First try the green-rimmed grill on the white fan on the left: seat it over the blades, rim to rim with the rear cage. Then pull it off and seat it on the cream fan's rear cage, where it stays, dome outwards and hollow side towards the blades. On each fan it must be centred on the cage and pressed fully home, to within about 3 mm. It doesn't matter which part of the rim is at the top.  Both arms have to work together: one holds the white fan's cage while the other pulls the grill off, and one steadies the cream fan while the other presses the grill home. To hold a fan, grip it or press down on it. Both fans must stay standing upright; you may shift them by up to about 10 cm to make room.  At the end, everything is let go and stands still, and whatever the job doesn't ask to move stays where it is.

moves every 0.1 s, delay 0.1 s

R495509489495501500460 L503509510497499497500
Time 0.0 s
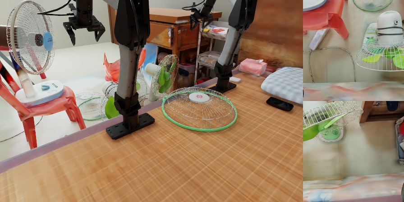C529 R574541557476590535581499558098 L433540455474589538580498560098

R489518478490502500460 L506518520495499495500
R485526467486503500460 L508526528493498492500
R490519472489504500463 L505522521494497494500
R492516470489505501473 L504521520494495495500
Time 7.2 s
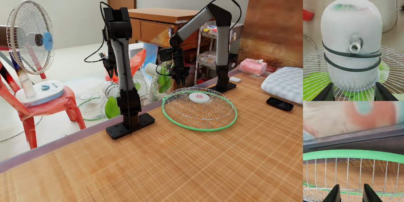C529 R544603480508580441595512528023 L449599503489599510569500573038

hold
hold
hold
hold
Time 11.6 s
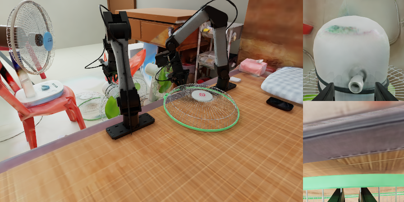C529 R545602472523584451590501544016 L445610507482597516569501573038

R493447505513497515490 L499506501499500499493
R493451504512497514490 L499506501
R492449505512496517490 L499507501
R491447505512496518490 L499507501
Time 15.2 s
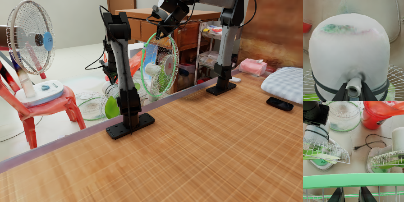C529 R510545491448569550554482582016 L445611507484598514569501572013

R478491501503508521490 L498501500
R479501498503508520490 L498501500
R482492500502507519490 L498501500
R480492498502507519490 L498501500
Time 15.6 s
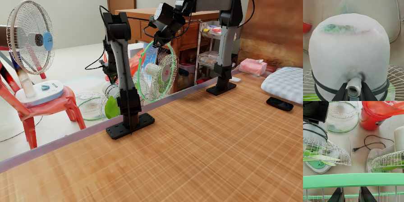C529 R507555489449567553557480580016 L445611507484598514569501572013

R478492497502507520490 L498501500
R476500494503506520490 L498501500
R480494496502505518490 L498501500
R478494496502505519490 L498501500
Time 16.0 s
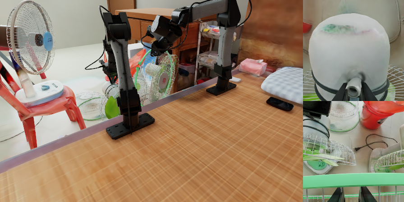C529 R504566487449566555558479579016 L445611507484598514569501572013

R475492494501505520490 L498501500
R473499492502505520490 L498501500
R477493494501505519490 L498501500
R476493494501505519490 L498501500
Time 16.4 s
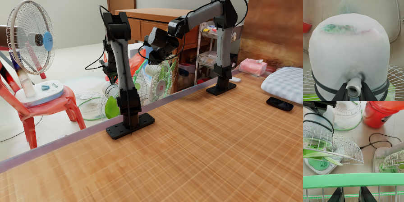C529 R501576483448565556559479578016 L445611507484598514569501572013

R473493493501505521490 L498501500
R469499491502506522490 L498501500
R475492494502505520490 L498501500
R473492494502506521490 L498501500
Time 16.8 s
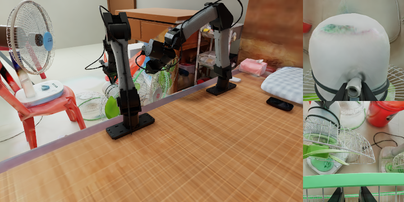C529 R497586480447563557560480577016 L445611507484598514569501572013

R471490493502506523490 L498501500
R466496491502507524490 L498501500
R472490493501506522490 L498500500
R473487493501506522490 L498501500
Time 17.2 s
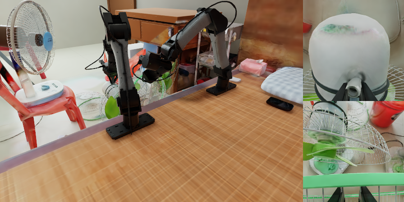C529 R493594477446560559562481576016 L445611507484598514569501572013

R474481493500506523490 L498501500
R473482492500506524490 L498501500
R474482492500505522490 L498501500
R476475494500505521490 L498501500
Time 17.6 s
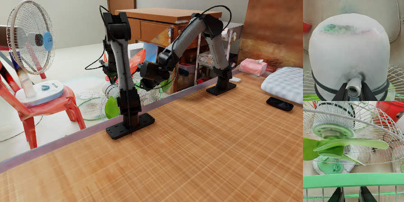C529 R490602475444557560564483575016 L445611507484598514569501572013

R477470496500505521490 L498501500
R477467496500505521490 L498501500
R477467496500505521490 L498501500
R477467496500505520490 L498500500
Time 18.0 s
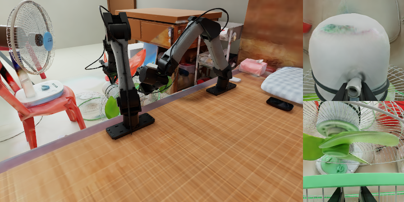C529 R488606473442555560564486575016 L445611507484598514569501572013

R477467496500505520490 L498501500
R476466495500505520490 L498501500
R475465495499504520490 L498501500
R477462496499504520490 L498501500
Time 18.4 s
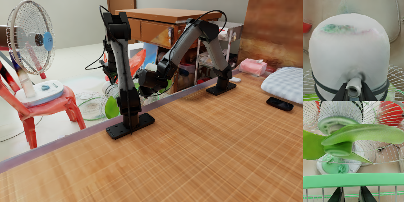C529 R487609472442555560564486575016 L445611507484598514569501572013

R478459497499504520490 L498501500
R480459498500505519490 L498501500
R481460498500505518490 L498501500
R482460499500505517490 L498500500
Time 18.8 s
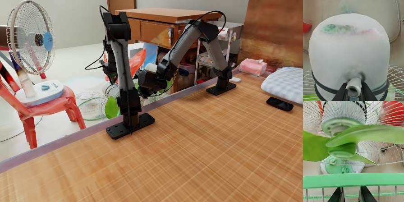C529 R486609472441554560565488575016 L445611507484598514569501572013

R482460499500504517490 L498500500
R484462499500504516490 L498500500
R488468500500504513490 L498501500
R492474500500503510490 L498501500
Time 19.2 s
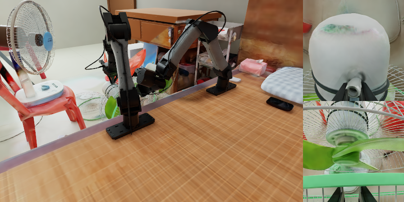C529 R483604472438548561567493574016 L445611507484598514569501572013

R496480501500502507490 L498501500
R498487501499501504490 L498500500
R500492500 L498501500
L498501500
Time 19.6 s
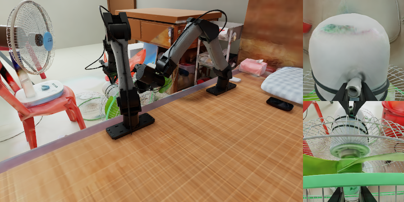C529 R481599472436544563569498572016 L445611507484598514569501572013

R501502500 L498501500
R501504500 L498500500
R501503500 L498500500
R501503500 L498501500
R501503500 L498501500
R501503500 L498501500
R501503500 L498501500
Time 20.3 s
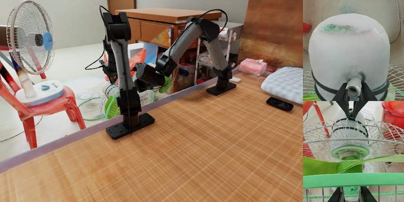C529 R481599472436544563569498572016 L445611507484598514569501572013

R501503500 L498501500
R500503500 L498501500
R500502500 L498501500
R496499502501501501490 L499501500
R493496505502502503490 L500500500500500500490
R489494508502502503490
R487493510502502503490
R486493510502502503490
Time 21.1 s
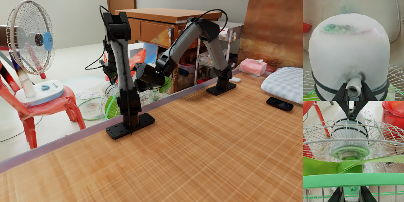C529 R481598472435544563569498572016 L445611507484598514569501572013

R487494511502502502490 L500501500
R488496509502501502490 L500502499
R490498507 L501502499
R490497506 L501503499
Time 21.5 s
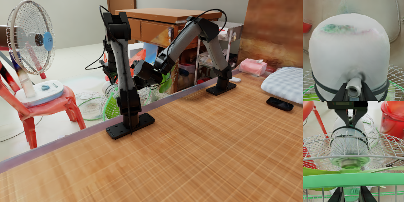C529 R478596475436543564570498572016 L445611507484598514569501572013

R489496506502501503490 L501503498
R489495506501501504490 L501503498
R489495505501501504490 L501503498
R490495505501502504490 L501504498
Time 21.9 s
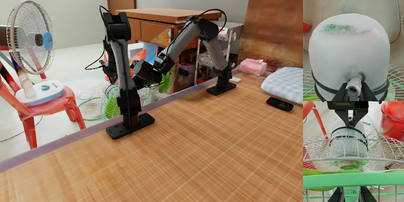C529 R478596475436543563569496572016 L445611507484598514569501572013

R490495505501502505490 L501503498
R490495505501502505490 L501503498
R491495505501502505490 L501503498
R491495505500503505490 L501503498
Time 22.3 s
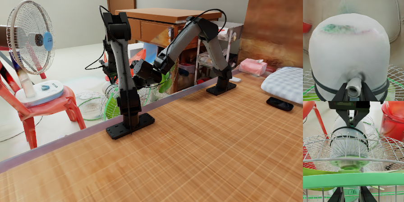C529 R477596475435543563568496573016 L445611507484598514569501572013

R492494504500503505490 L501503498
R494493503500502505490 L501503498
R496492502501502504490 L501503498
R497492502501502504490 L501503499
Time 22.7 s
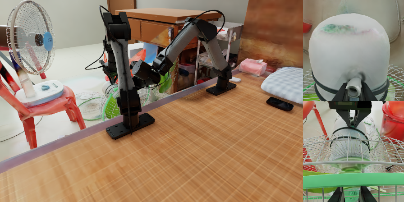C529 R476597476435543563569496573016 L445611507484598514569501572013

R498492501500502504490 L501503498
R498493501500502504490 L501503498
R499493501500502504490 L501503498
R499494500500501503490 L501503498
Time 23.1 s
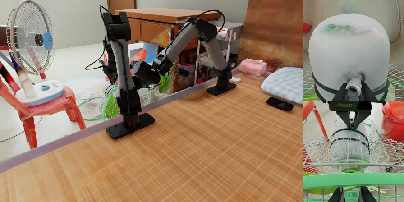C529 R476597476435542564569496572016 L445611507484598514569501572013

R499494500500501503490 L501503498
R499495500 L501503498
R499496499 L501503498
R499497499 L501503498
